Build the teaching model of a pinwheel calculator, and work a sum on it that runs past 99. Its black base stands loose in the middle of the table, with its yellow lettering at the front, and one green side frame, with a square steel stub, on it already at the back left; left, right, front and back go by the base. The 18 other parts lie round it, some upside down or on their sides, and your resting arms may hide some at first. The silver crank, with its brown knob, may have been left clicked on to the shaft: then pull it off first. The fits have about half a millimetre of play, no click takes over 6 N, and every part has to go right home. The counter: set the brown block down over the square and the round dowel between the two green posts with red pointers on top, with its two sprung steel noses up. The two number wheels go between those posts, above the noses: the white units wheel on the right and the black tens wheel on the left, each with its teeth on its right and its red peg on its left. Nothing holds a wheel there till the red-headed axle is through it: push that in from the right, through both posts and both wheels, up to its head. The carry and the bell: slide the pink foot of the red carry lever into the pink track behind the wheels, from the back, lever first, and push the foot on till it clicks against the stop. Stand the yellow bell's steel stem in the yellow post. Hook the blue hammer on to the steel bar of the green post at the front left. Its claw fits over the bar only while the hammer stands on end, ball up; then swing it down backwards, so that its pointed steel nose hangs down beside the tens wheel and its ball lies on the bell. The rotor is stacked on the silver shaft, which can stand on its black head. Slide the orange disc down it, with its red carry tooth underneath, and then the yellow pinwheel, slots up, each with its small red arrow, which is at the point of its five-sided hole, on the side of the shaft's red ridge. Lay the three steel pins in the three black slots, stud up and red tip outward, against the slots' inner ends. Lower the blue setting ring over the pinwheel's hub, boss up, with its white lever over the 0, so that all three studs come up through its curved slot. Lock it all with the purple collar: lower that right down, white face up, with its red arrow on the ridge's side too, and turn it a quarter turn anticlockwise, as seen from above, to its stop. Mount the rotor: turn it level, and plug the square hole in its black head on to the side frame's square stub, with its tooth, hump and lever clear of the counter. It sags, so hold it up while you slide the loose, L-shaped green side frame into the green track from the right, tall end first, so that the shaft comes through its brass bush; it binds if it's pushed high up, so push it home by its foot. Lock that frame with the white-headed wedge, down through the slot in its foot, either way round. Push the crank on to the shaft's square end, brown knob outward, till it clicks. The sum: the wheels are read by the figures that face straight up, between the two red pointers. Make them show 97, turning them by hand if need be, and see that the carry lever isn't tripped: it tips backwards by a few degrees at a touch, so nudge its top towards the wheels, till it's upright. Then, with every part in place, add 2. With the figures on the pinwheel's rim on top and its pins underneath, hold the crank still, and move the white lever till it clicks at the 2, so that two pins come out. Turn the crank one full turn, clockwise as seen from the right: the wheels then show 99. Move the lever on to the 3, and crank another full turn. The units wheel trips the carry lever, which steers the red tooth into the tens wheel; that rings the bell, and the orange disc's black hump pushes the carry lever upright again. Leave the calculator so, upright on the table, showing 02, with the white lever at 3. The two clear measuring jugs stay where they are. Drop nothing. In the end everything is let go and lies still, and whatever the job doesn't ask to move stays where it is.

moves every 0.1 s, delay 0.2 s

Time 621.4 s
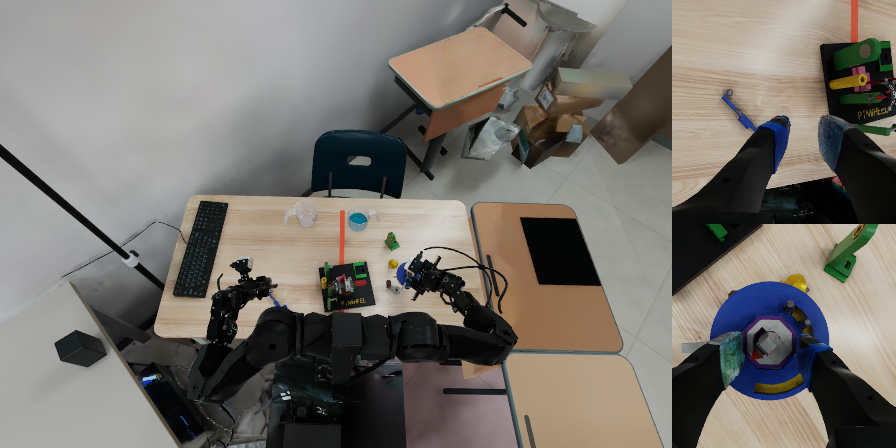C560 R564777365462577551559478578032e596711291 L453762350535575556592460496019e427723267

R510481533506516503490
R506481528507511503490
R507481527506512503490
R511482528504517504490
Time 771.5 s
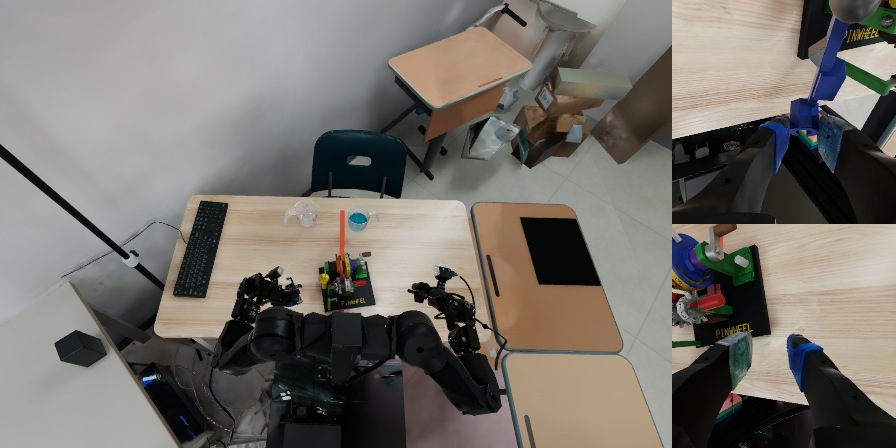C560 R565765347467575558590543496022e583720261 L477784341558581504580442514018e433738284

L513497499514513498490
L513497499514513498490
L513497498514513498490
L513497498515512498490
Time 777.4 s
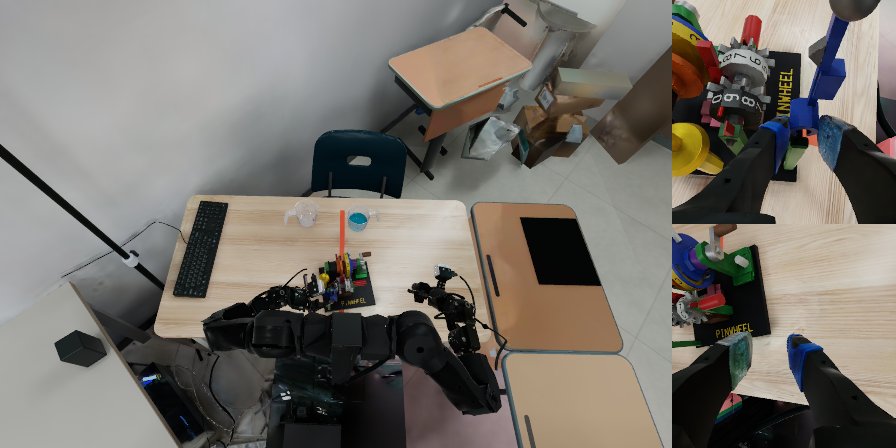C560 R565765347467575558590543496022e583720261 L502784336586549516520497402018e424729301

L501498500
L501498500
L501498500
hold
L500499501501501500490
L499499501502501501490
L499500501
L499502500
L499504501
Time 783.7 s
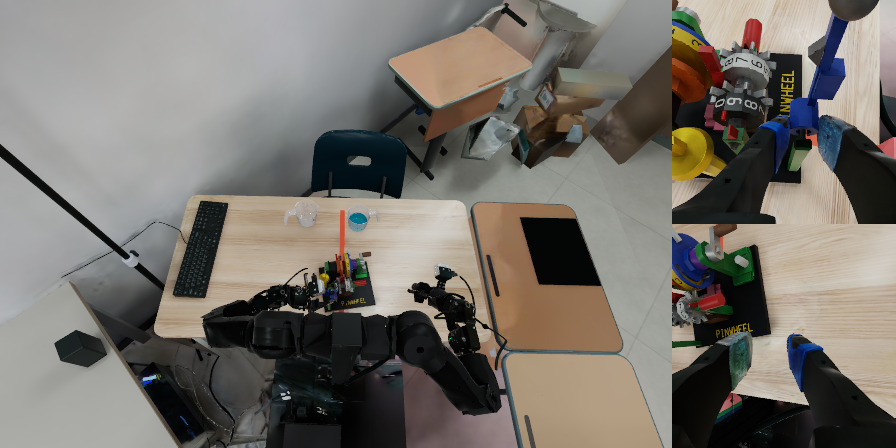C560 R565765347467575558590543496022e583720261 L502783336586549516518499402018e424728303

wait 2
L500500499
L500501498499500502490
L500502498
L500502498
L500503499
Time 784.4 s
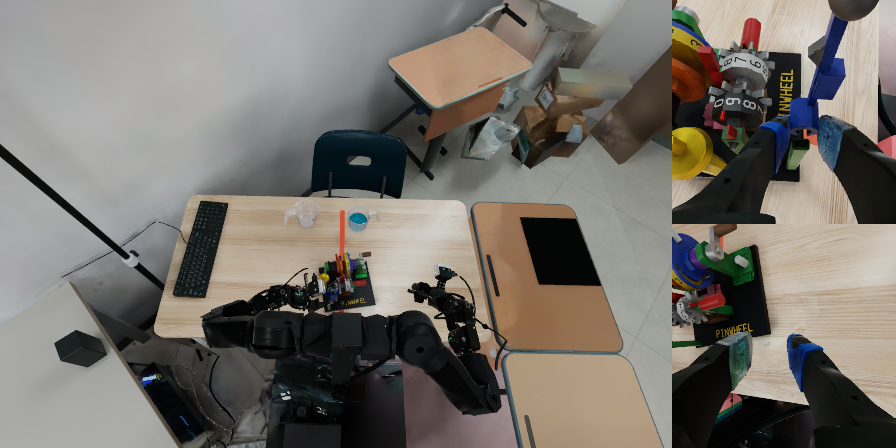C560 R565765347467575558590543496022e583720261 L502783336585550515518499402018e424727303

L500504499
L500505499
L500505499
L500504499
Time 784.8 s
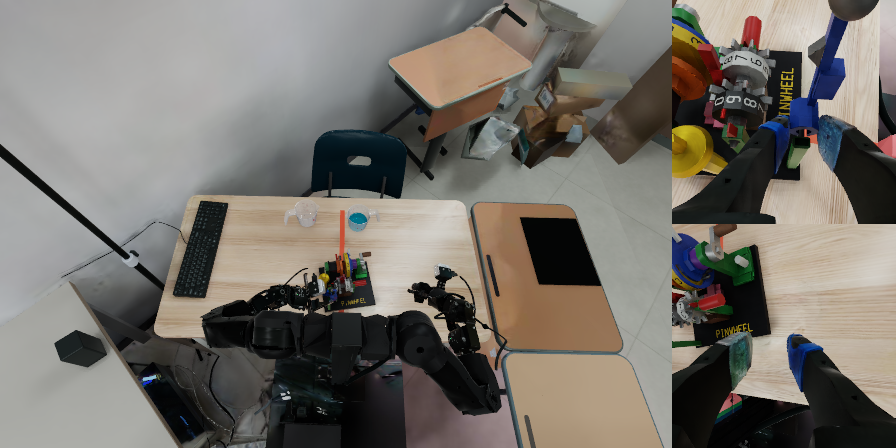C560 R565765347467575558590543496022e583720261 L502784336585550516519499402018e424727303

L500505499
L500505499
L501505498
L500504498
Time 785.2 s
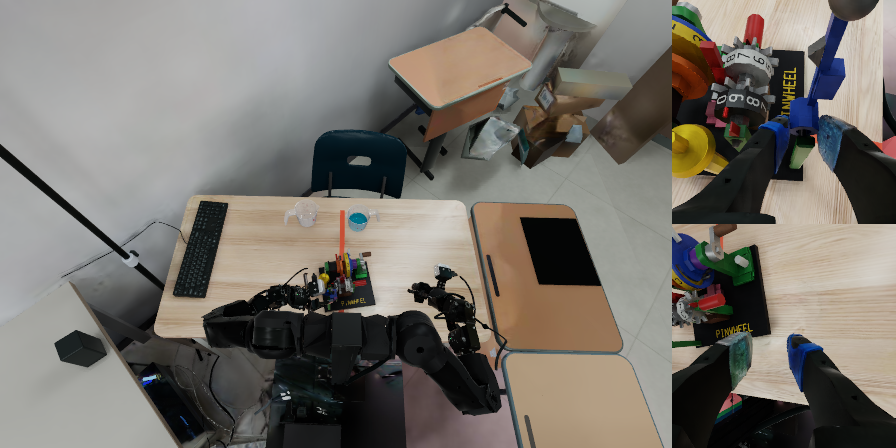C560 R565765347467575558590543496022e583720261 L502784337585550516519500402018e424728303

L500500500500500500490
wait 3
L500498499
L500493499
L501494499
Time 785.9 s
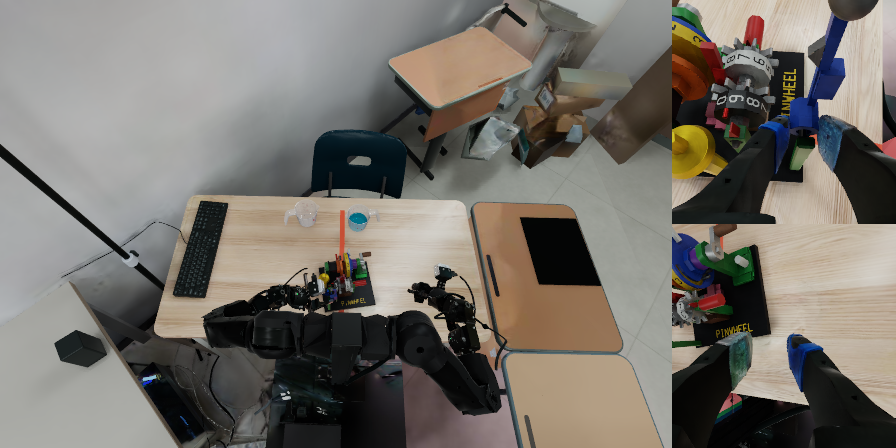C560 R565765347467575558590543496022e583720261 L502784337586549516519500402018e424728303

L500497500
hold
hold
L500499499
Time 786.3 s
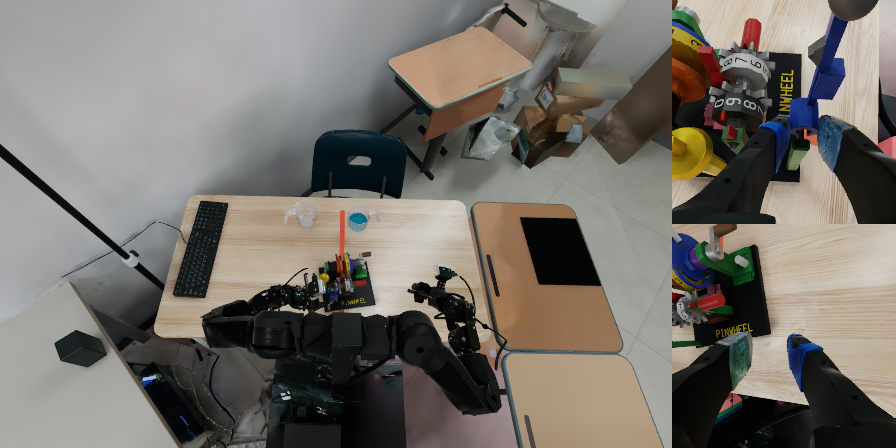C560 R565765347467575558590543496022e583720261 L502783336585550516518499402018e424727303

L500499498
L500500498
L500502499
L500503499
L500503499
L500504499
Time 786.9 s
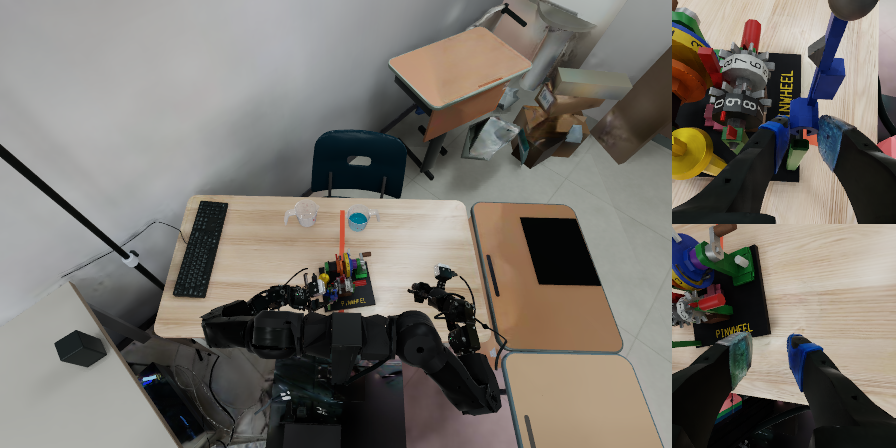C560 R565765347467575558590543496022e583720261 L502783336585550516519499402018e424727303

L501504498
L501504498
L501505498
L500505499
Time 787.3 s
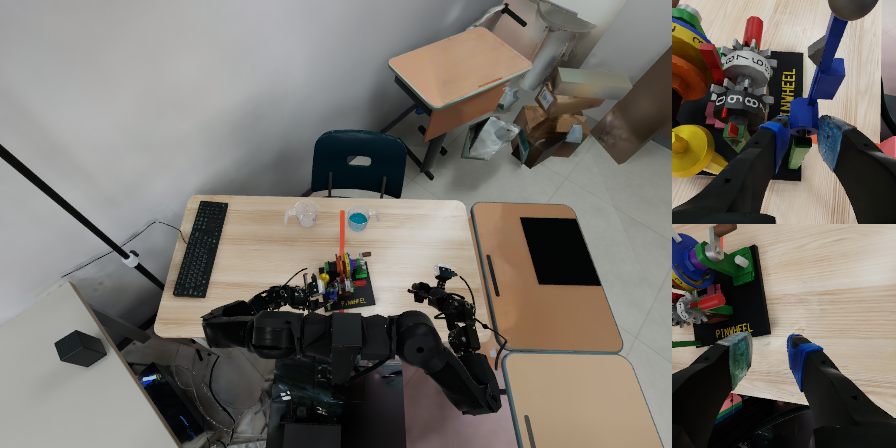C560 R565765347467575558590543496022e583720261 L502784336585550516519500402018e424728303

L500505498
L500504498
L500503498
L500502499
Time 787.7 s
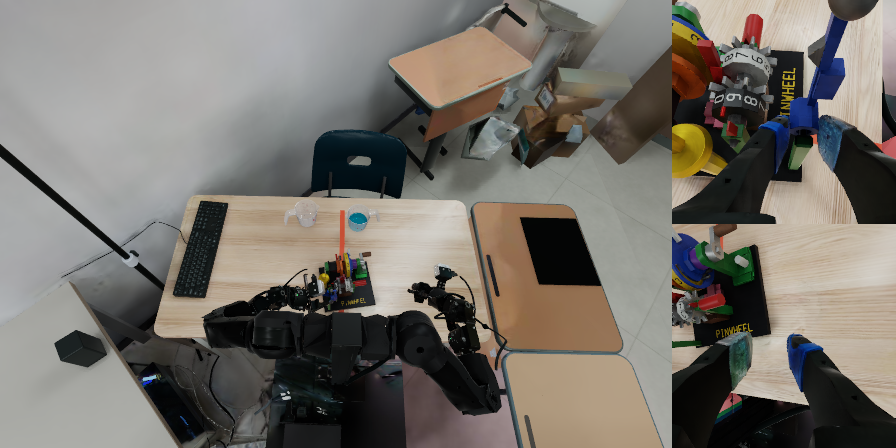C560 R565765347467575558590543496022e583720261 L502785336586549516519500402018e424728303

L500502499
L500502499
L500502499
hold
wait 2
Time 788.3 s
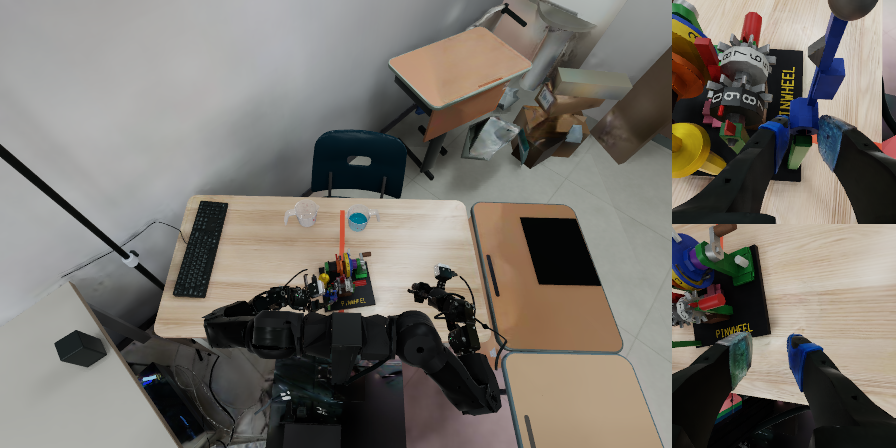C560 R565765347467575558590543496022e583720261 L502785336585549516519500402018e424729303

hold
L500502499
L500505499
L500506499
L500506500
L500504500
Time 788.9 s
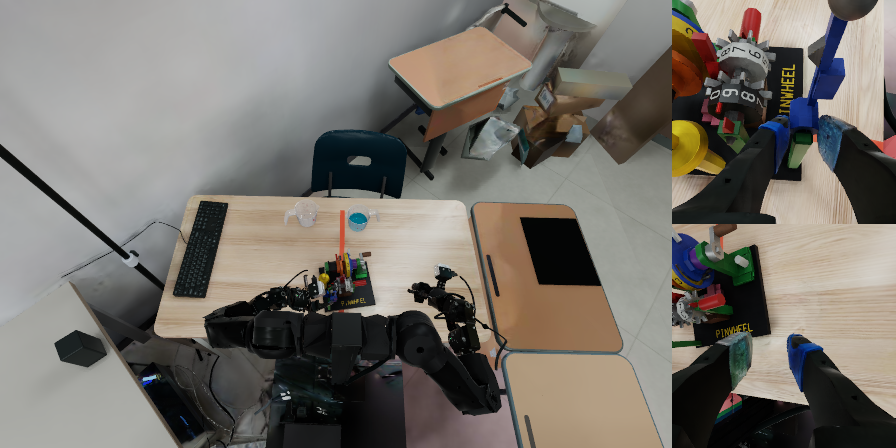C560 R565765347467575558590543496022e583720261 L502787336585549516519500402018e425729303

hold
hold
hold
R494500500499495499506
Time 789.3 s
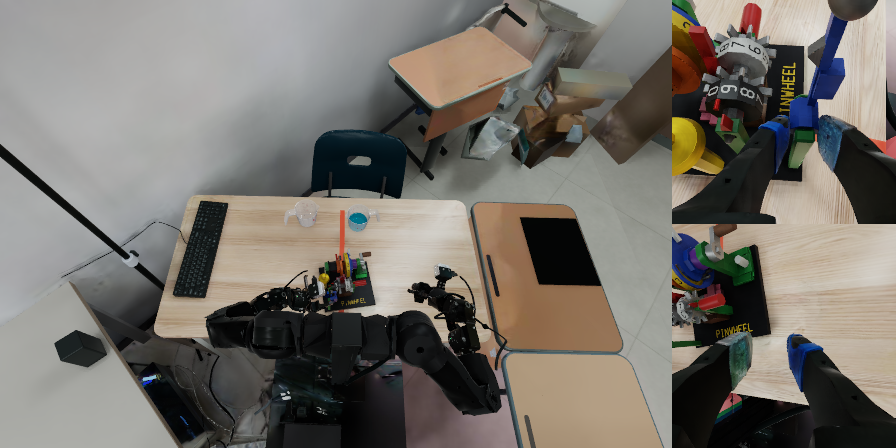C560 R565765347467575558590543496022e583720262 L502788336585549517519500402018e425730303

R488499499499491498506
R480497499500486496500
R475496499500482495500e504506512
R472495499500480496500e505507515
R473495501501481496500
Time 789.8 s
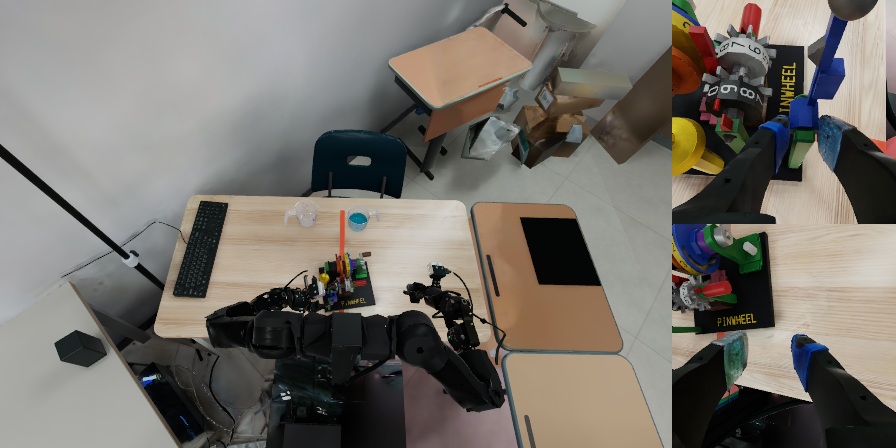C560 R560765346463577552592540507027e585720264 L502788336586549517519500402018e425730303

R474497499500481495500
R474496499500481495500
R474496498500481495500
R474496498500481494500e505505527
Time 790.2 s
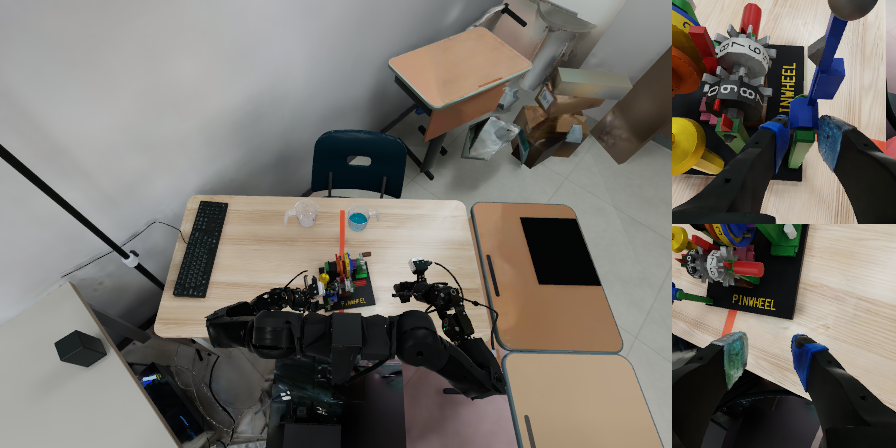C560 R549764346455579541589535531027e588721272 L502788336586549517519500402018e425730303

R475497498500481494500e501510528
R474496499500481495500
R474496499500481495500
R474496499500481496500
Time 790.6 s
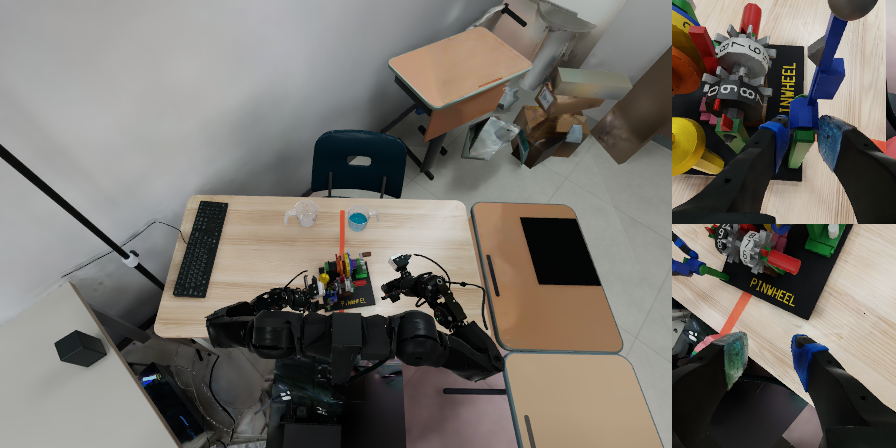C560 R538763346452583528580528553027e590723283 L502788336586549517519500402018e425730303

R474496499500481496500
R475497500500482496500
R475497500500482496500e492502537
R475497499500482495500e492497539
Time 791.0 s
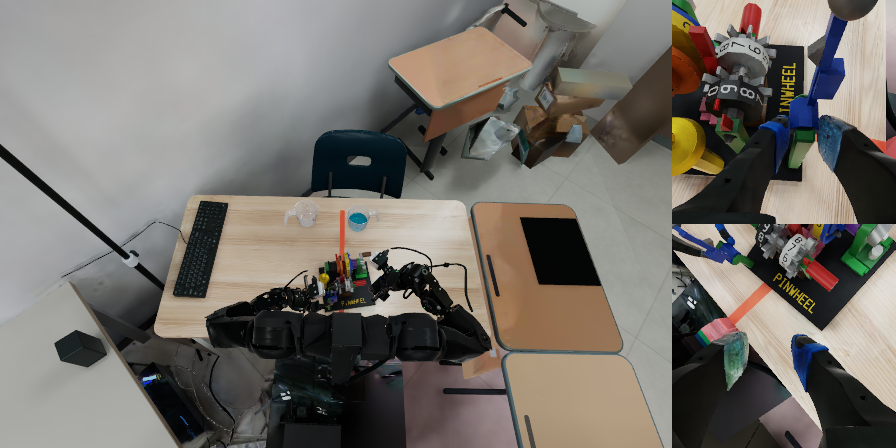C560 R527761345452587514564524573027e587728296 L502788336586549517519500402018e425730303

R477497499499482494500
R475497499499482495500
R475497499500482496500
R476498499499483496500e486487536
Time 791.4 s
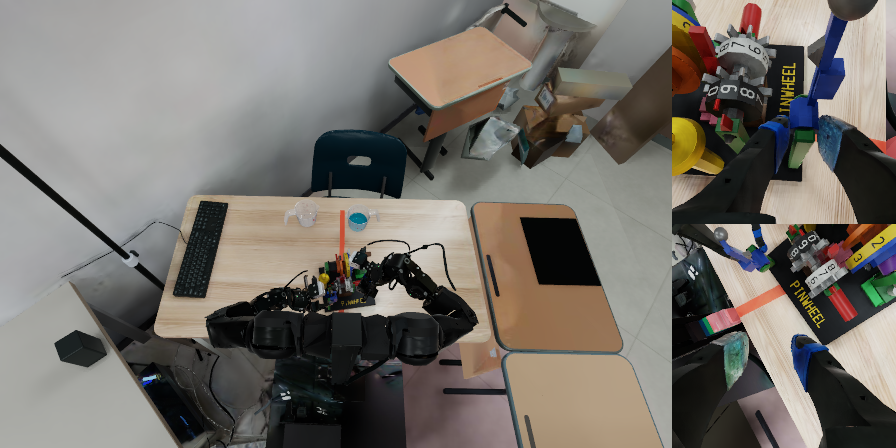C560 R519760344456590503548521585027e583729309 L502788336586549517519500402018e425730303

R487499500499490497500
R489499501500492497500
R487499499500490497500
R486498499500489497500e490487521
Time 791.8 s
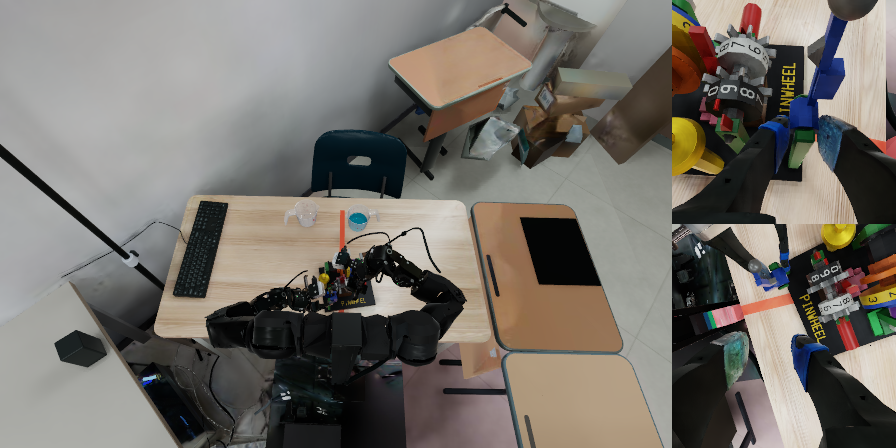C560 R510759344461592493529519594027e577727321 L502788336586549517519500402018e425730303

R492500500500493497500e494486516
R493500501500494498500
R493500500500494499500
R492499500500495499500
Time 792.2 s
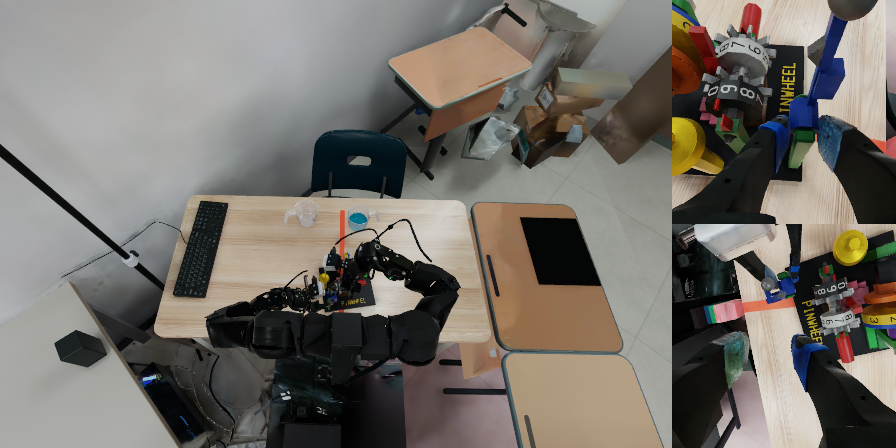C560 R505759343466593488517519597027e572723329 L502788336586549517519500402018e425730303

R494499500499495498500e496484513
R493499500499494498500e496482514
R497500502501497498500
R498501500
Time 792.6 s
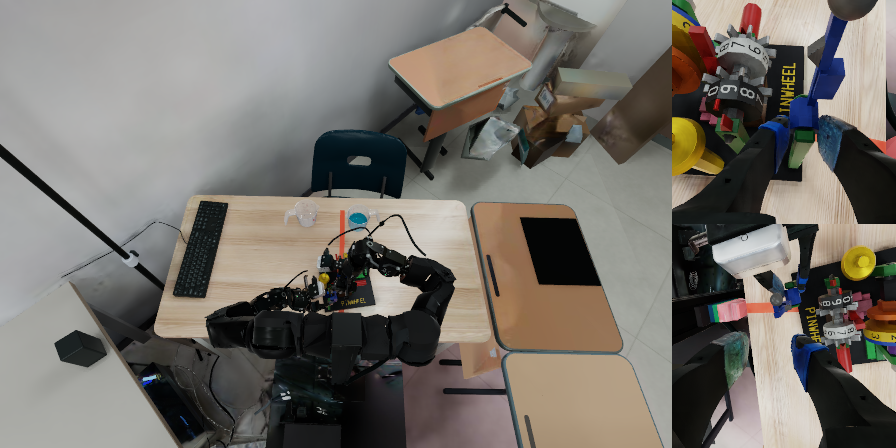C560 R501758342468594485510519598027e570720332 L502788336586549517519500402018e425730303

hold
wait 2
R499503500
R497506499
R497507499
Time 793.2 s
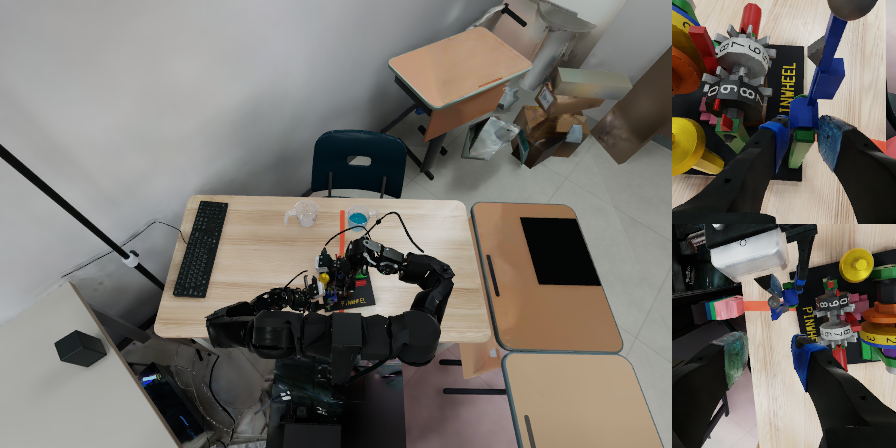C560 R501758343470594484508519598027e569718334 L502788336586549517519500402018e425730303

R498508498
R498508498
R498508498499499501500
R497507498
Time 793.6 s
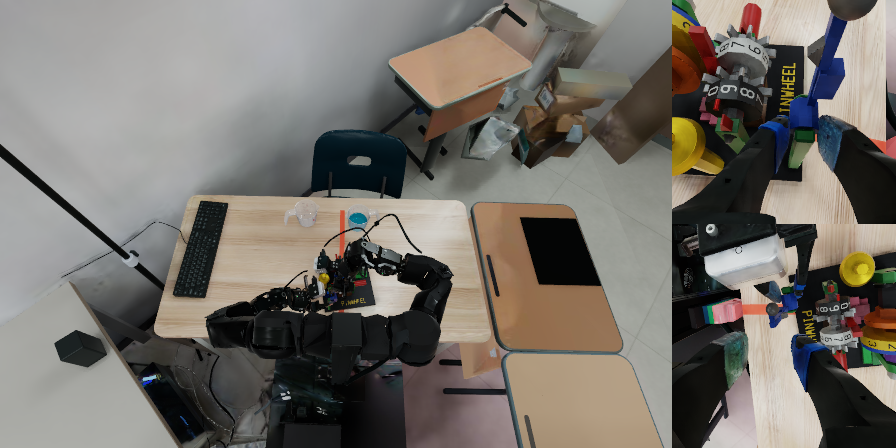C560 R500761342470594485508519598027e568719334 L502788336586549517519500402018e425730303

R498508499
R497508498
R498508498
R498508498
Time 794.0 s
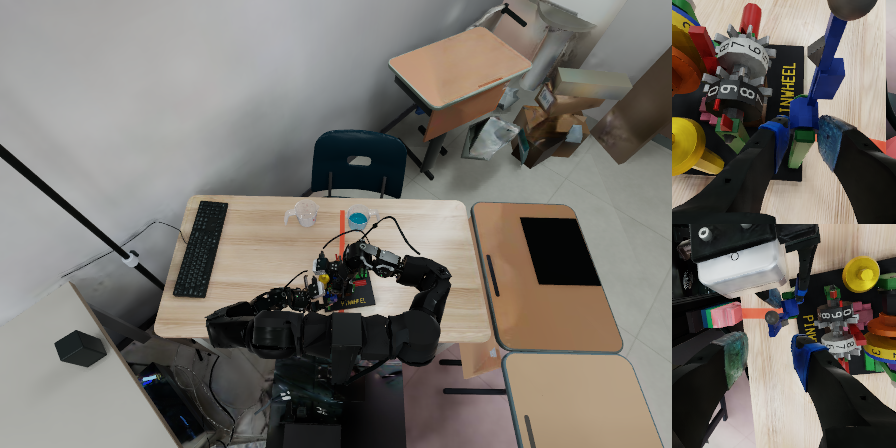C560 R499763342469594484508519598027e567720333 L502788336586549517519500402018e425730303

R498507498
R498507498
R498507498
R498508498
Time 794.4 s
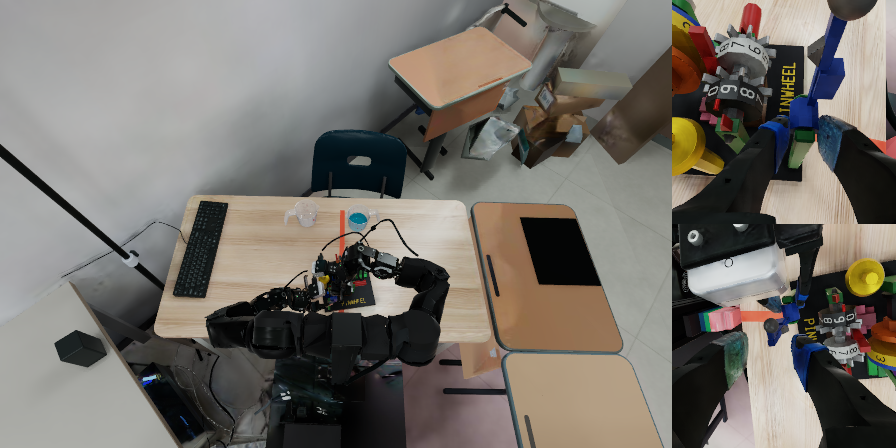C560 R498766342469594484508519598027e567722333 L502788336586549517519500402018e425730303

R498507498
R499504498
R500502499
hold
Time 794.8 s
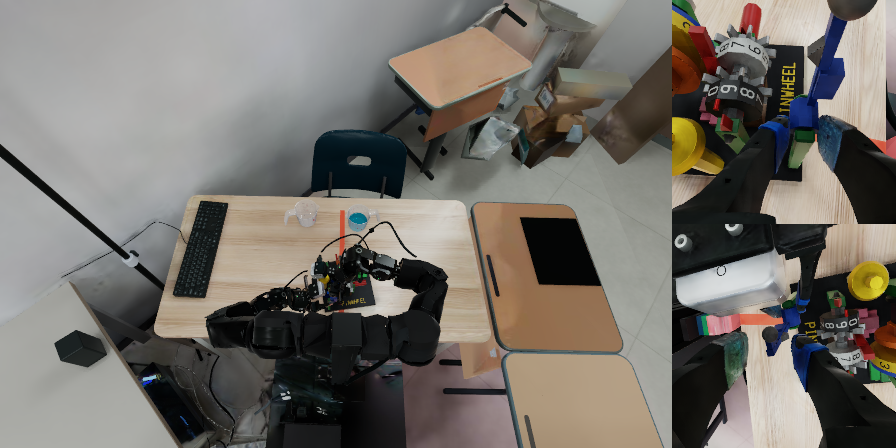C560 R497768341469594484508520598027e566723332 L502788336586549517519500402018e425730303

hold
R500501499500500500495
R500501499500500500495
R500501500500500500495
R500500500500500500495
R500500500500500500495
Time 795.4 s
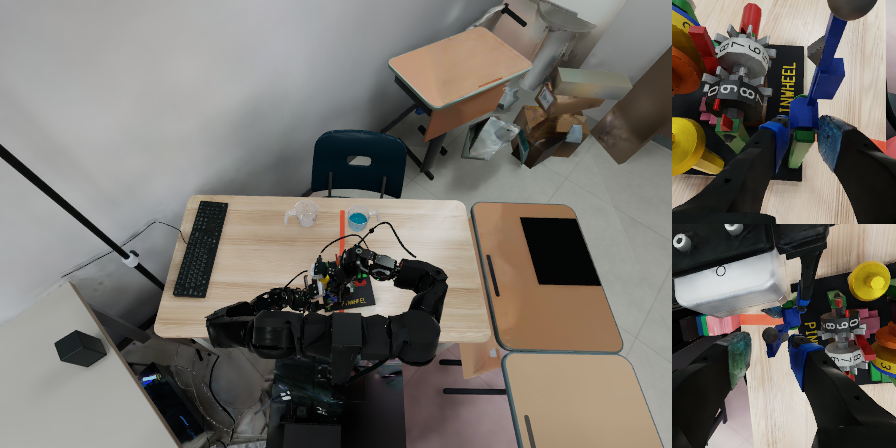C560 R497769341469594484508519598023e566723332 L502788336586549517519500402018e425730303

R500500500500500500495
R500500500500500500495
R500500500500500500495
R500500500500500500495
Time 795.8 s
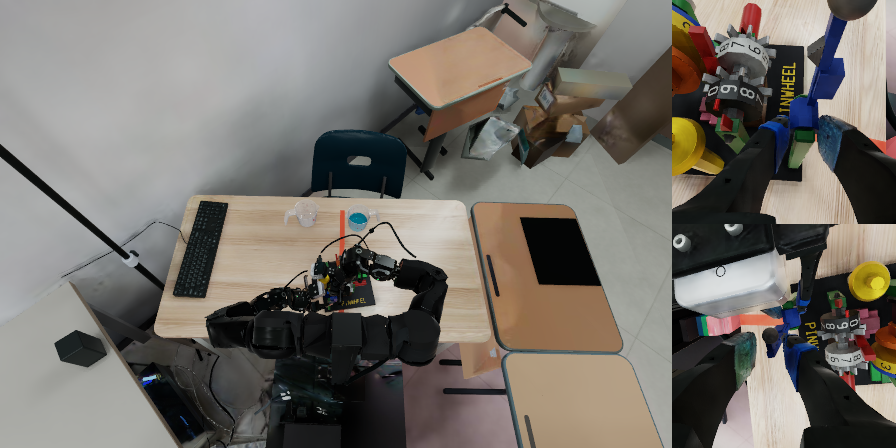C560 R497769341469594484508520598016e566723332 L502788336586549517519500402018e425730303

R500500500500500500495
R500500500500500500495
R500500500500500500495
R500500500500500500495
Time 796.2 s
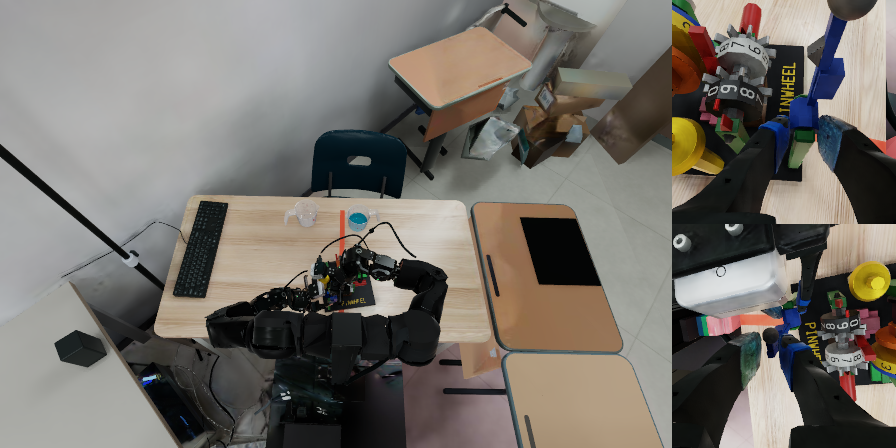C560 R497769341469594484508520598010e566723332 L502788336586549517519500402018e425730303

R500500500500500500495
R500500500500500500508
hold
hold
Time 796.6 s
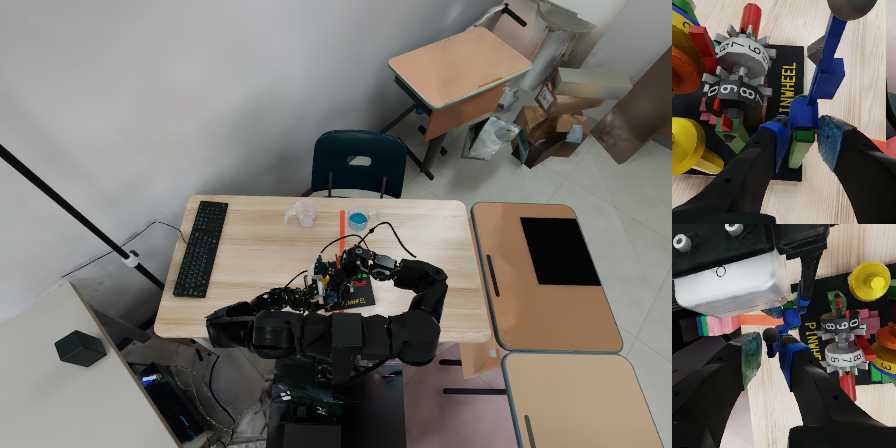C560 R497769341469594484508520598010e566723332 L502788336586549517519500402018e425730303

hold
L500500500500501500514
L500500500500501500512
L500500499500500500509
L501497501
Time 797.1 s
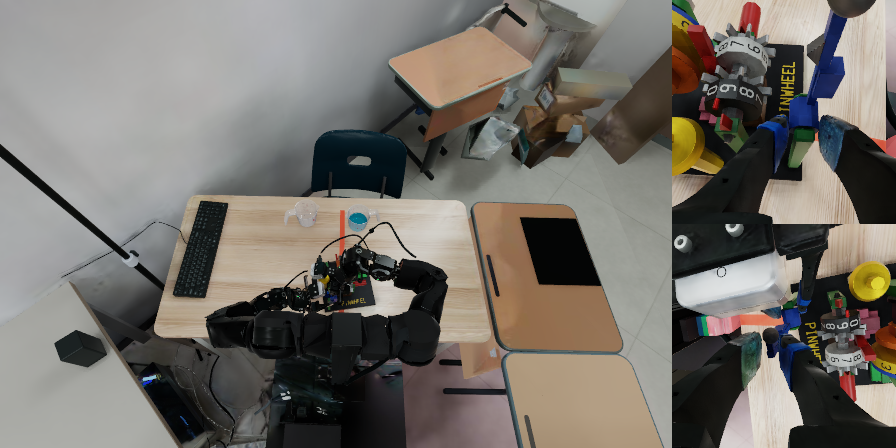C560 R497769341469594484508520598010e566723332 L502788336585549516519500402020e425730303

L501497501
L501497501
hold
hold
hold
